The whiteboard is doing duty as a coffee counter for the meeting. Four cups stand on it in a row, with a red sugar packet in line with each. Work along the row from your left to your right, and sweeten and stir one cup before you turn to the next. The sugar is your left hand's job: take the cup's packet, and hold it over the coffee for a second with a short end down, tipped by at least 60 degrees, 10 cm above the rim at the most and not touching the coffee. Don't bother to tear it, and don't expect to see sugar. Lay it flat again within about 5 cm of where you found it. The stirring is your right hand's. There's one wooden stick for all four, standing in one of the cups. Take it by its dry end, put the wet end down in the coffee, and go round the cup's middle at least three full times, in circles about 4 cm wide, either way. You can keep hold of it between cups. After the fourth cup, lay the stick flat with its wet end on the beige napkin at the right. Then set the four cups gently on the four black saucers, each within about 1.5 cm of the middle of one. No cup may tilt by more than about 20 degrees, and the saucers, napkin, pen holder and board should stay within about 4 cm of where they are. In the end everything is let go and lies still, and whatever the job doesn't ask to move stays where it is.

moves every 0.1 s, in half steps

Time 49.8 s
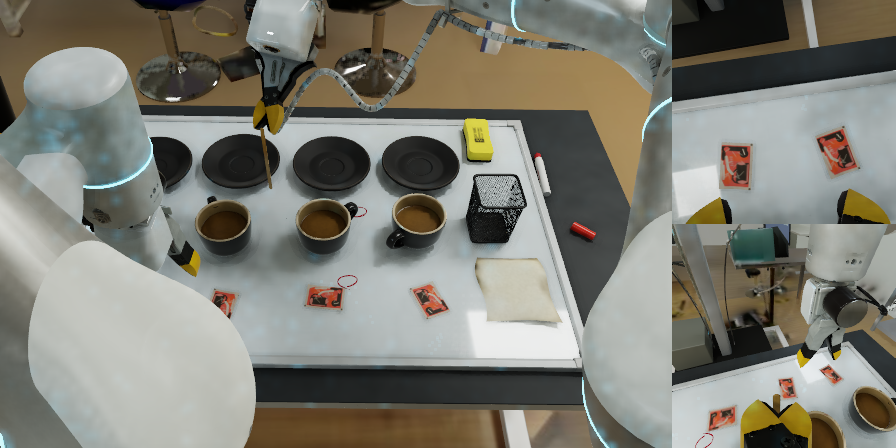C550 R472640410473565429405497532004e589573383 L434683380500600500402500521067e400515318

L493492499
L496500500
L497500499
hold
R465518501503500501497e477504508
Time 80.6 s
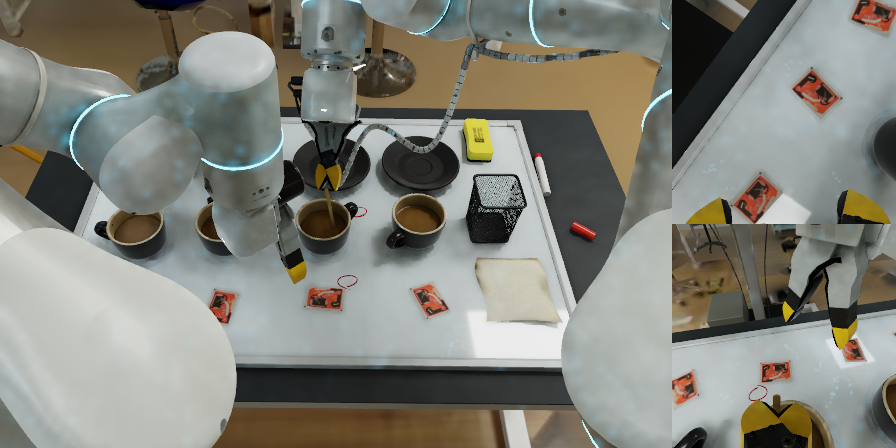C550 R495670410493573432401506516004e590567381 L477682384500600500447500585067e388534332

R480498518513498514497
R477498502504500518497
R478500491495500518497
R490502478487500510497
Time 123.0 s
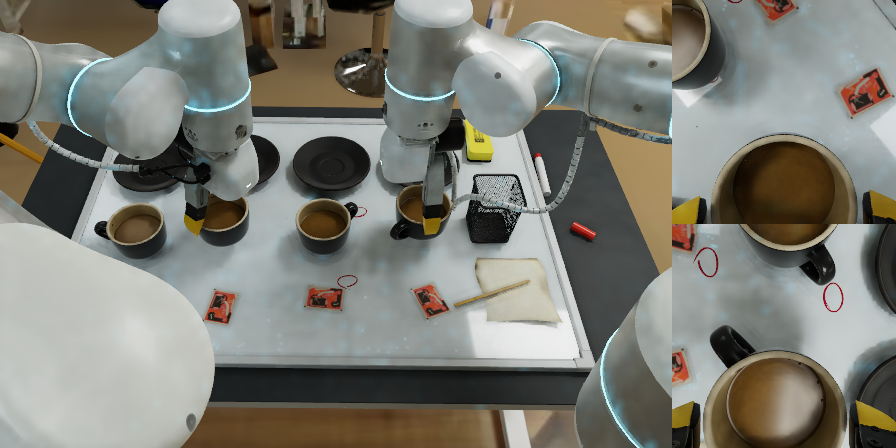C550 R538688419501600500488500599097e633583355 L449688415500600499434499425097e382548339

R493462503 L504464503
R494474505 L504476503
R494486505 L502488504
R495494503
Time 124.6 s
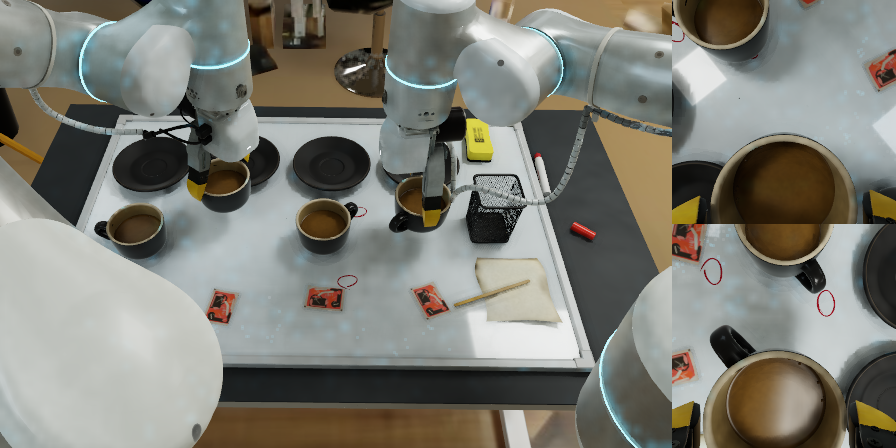C550 R537684419500600500488500599097e633581354 L448684434501600498435499424097e391547348

L504510664e585522597
L512508651e584526589
L517506625504500503490e571526571
L516504581e547520544
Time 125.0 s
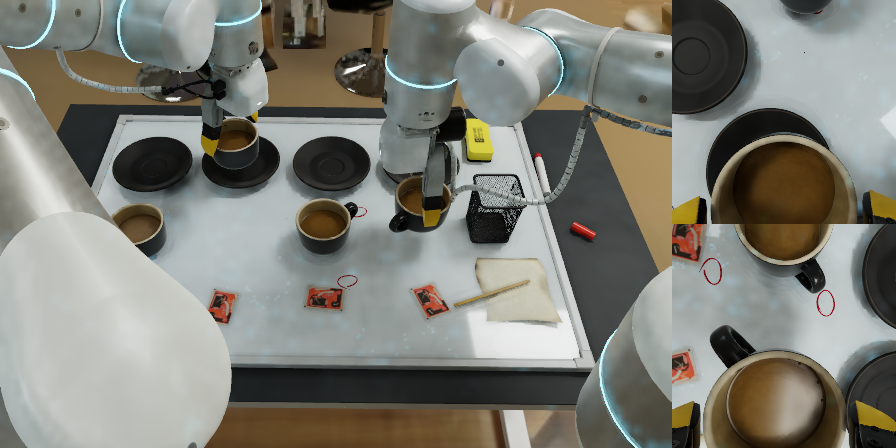C550 R537684419500600500488500599097e633581354 L450684460500600499435500424097e404550362

L510506535e523510520
L503504512
hold
hold
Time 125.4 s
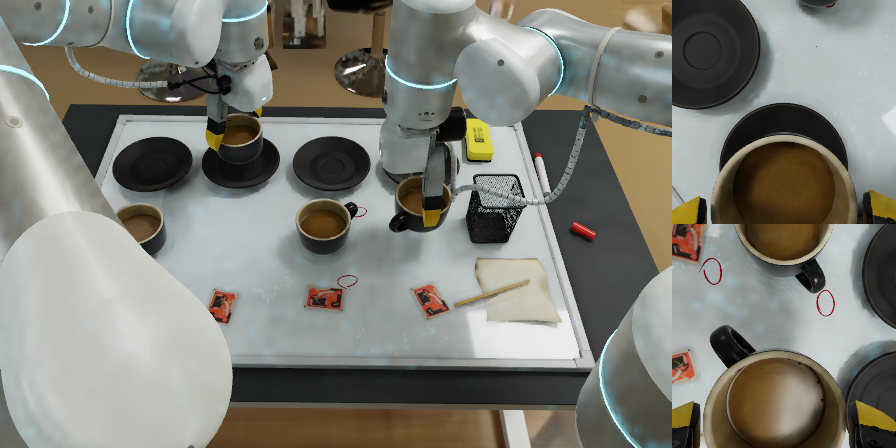C550 R537684419500600500488500599097e632581355 L451685463500600500435500424097e407551365

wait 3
R501502517497500499490e489492510
R507506561496498500490e466472531
R517512620495500498490e437452554
R532514666498504496490e412446570
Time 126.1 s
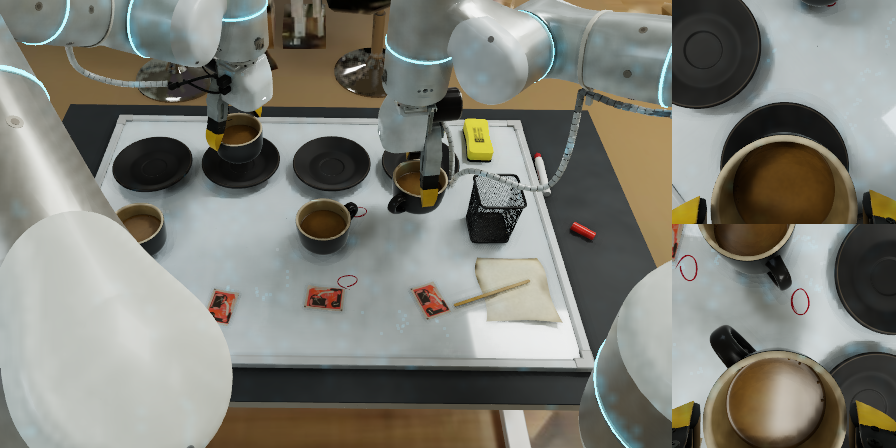C550 R537684434498600497485503599097e625575361 L451685463500600500435500424097e407551365

R537512686503506496490e401452571
R538508670505506496490e409468561
R531506618506506495490e436484541
R518504553505504496490e471494518
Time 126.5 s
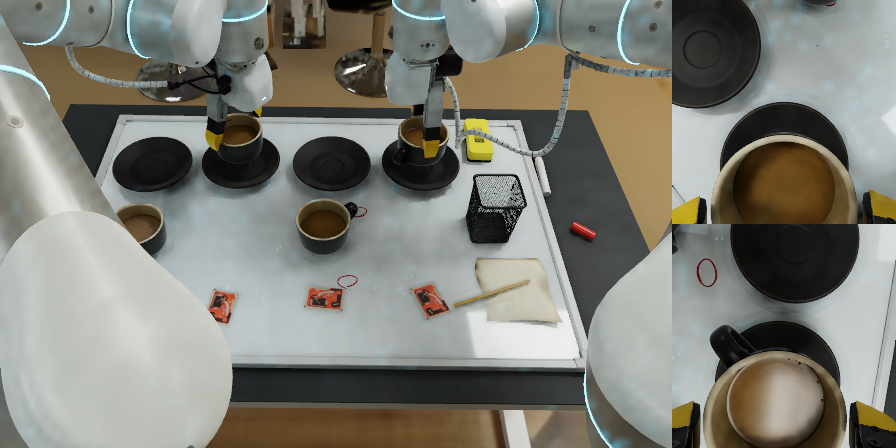C550 R542685462499600500487500599097e610569371 L451685463500600500435500424097e407551365

R510506511
R505504497
R505504497
R505502497
R505502497
R504502498
R504502498
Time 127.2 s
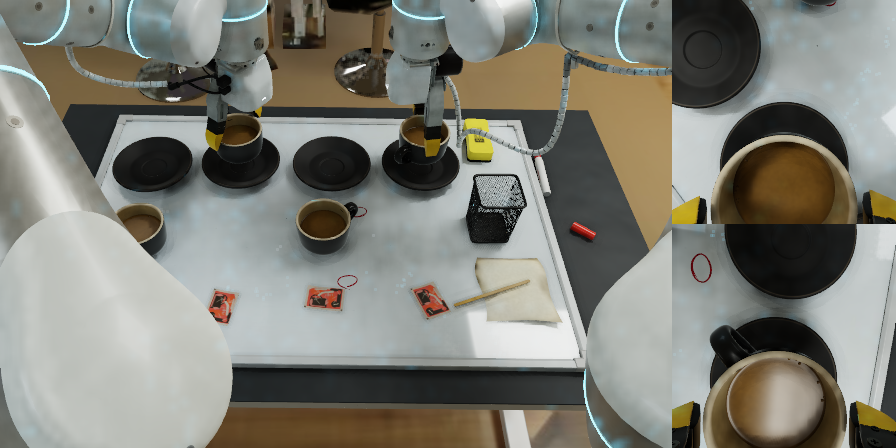C550 R543685462500600500488500599097e610569372 L451685463500600500435500424097e407551365

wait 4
R503512501 L501512497
R503524501 L500524496
R505532502 L503532492
R505532502 L503532492
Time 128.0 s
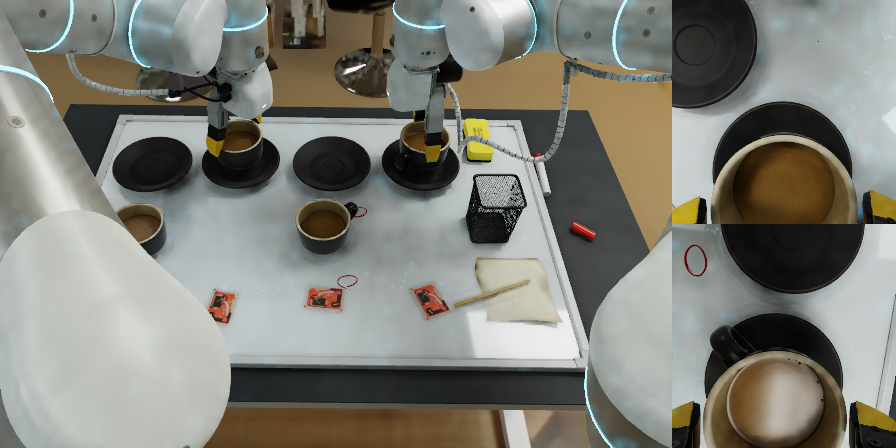C550 R543689462500600500488500599097e609570372 L451689462500600500435500424097e407553366

R504520503 L502520495
R502512504 L502512499
R498508505 L503508501
R499508503 L503508501
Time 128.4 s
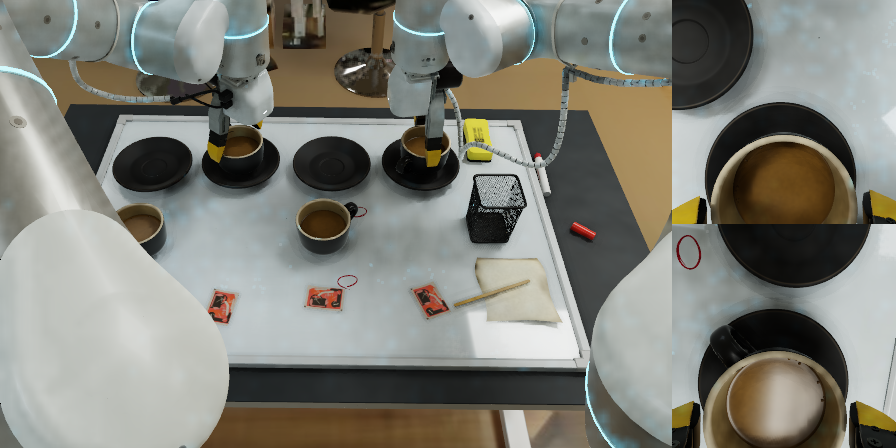C550 R544692463501600500488500599097e609571373 L451692462500600500435499424097e408554367

R498506501 L503506501
R499502503500500500525 L503504501502500499525
R497500504500500500525 L503500501502500499525
R497500504501500502520 L501502497499500498520
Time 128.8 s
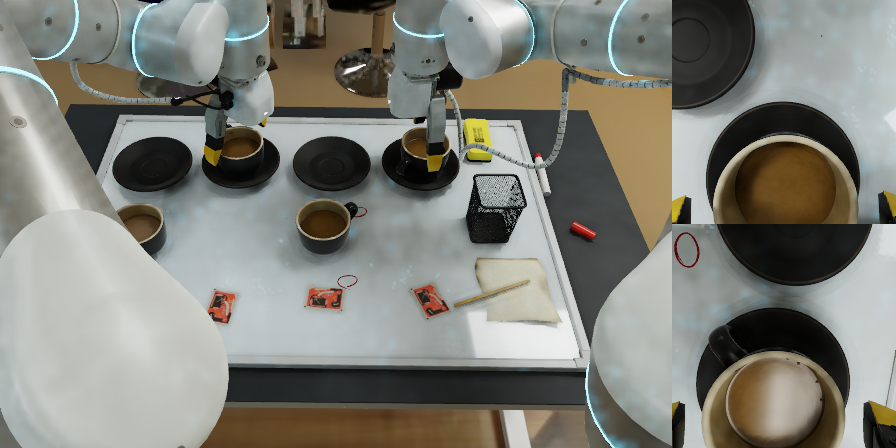C550 R544692463501600500488500599118e609571373 L451692462500600500435500424118e408554367

hold
hold
hold
hold
R500488500 L500488500
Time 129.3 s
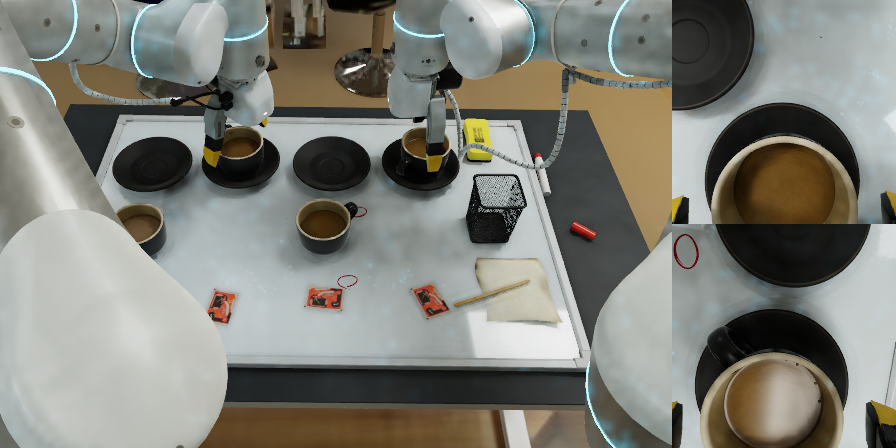C550 R544692463500600500488500599120e609571373 L451692462500600500435500424120e407554367

R500476500 L500476500
R496466502 L502466504
R494464501 L504466503
R494464501 L504466503
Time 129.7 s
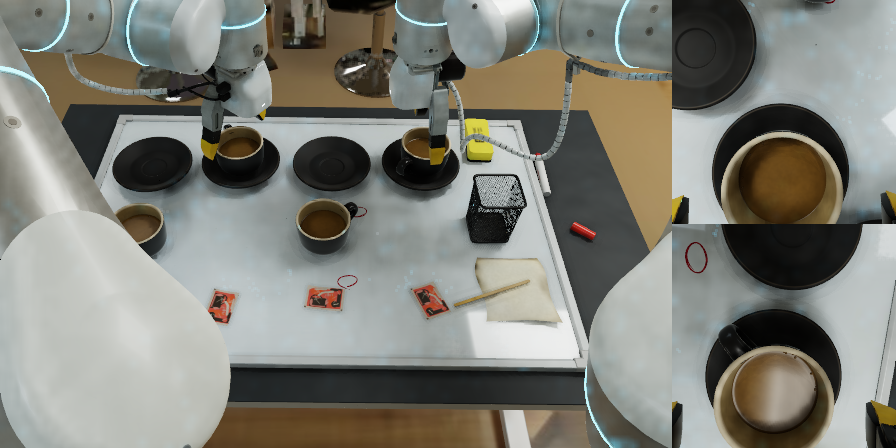C550 R545687463500600500488500599120e610569372 L451687462500600500435500424120e406552365

R494466501 L503466501
R495466503 L503466501
R496466500 L503468501
R496478502 L504480503
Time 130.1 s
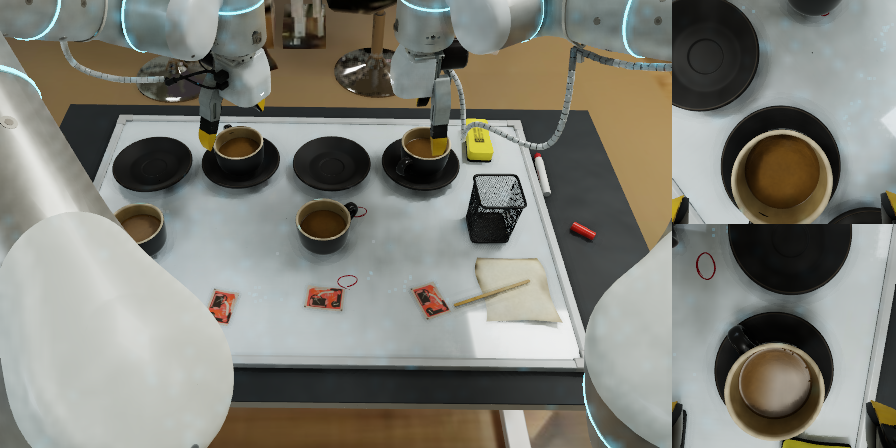C550 R544681463500600500488500599120e611567371 L451681462501600500435500424120e406549363

R496490502 L504490503
R497498499
R497498499
R497498499
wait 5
L473502484501496502500e490492487
L409506439502484504500e459472451
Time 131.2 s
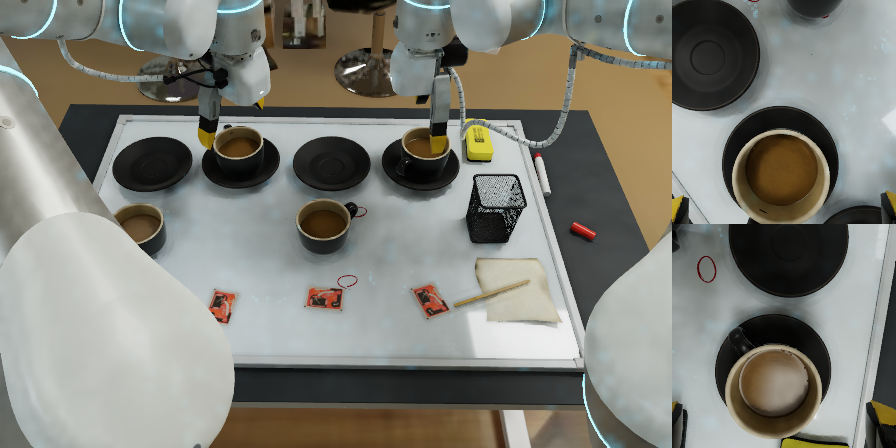C550 R544681463500600501488499599120e611567370 L449681460500600501437501423120e403547359

L339514375501466506500e424450403
L300518316498454505500e405440364
L320520282497452499500e406442343
L370518289496456495500e426454352
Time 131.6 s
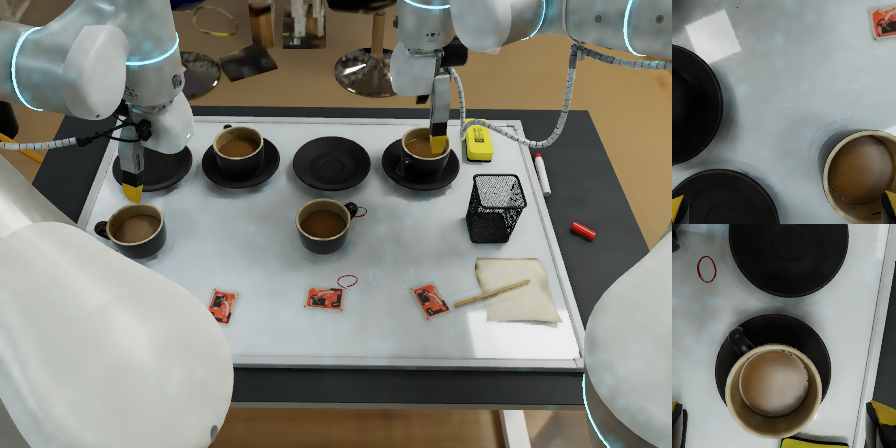C550 R544681463500600501488499599120e611567370 L417684428498600502463501407120e389538339

L428514346495470494500e452472394
L473506429498488496500e478488448
L494502478
hold
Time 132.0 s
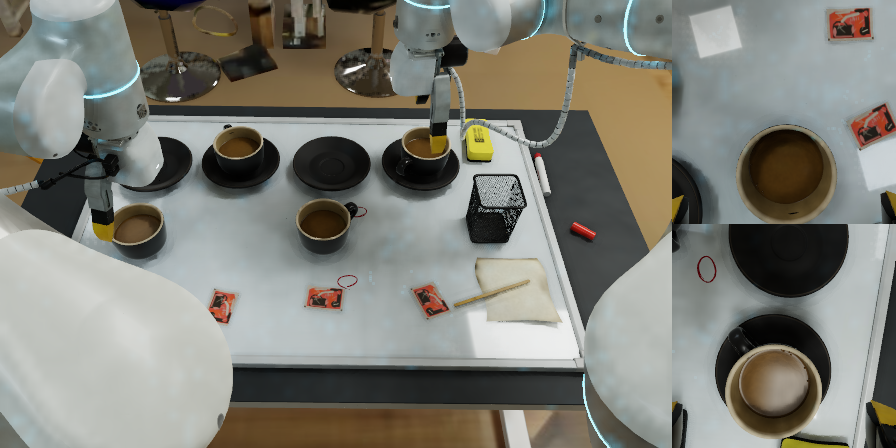C550 R544681463500600501488499599120e611567370 L410685413499600500471500404120e384535327

hold
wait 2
R465506477497494499500e492502506
R380520415497476499500e477508517
R288530337497454499500e461516530
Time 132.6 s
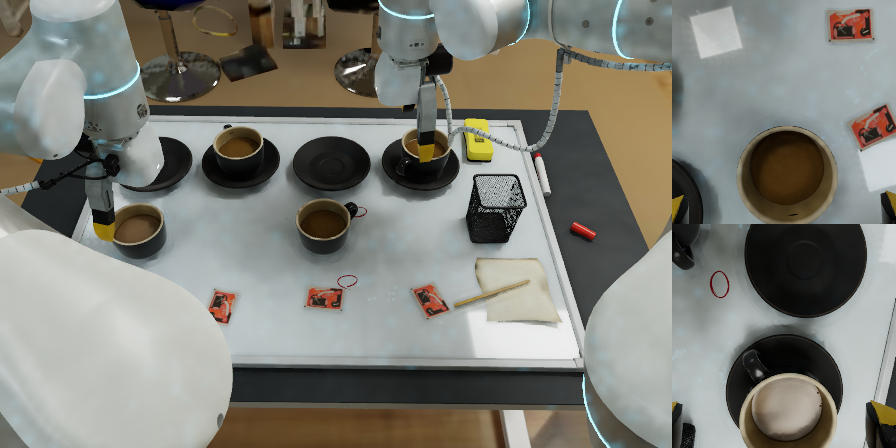C550 R532683454502600500480500598120e609567372 L411685414500600500471500404120e384535327

R333520366496462502500e469514523
R329510344497456504500e465516525
R346504334503458501500e465516523
R355500334500458504500e465516523
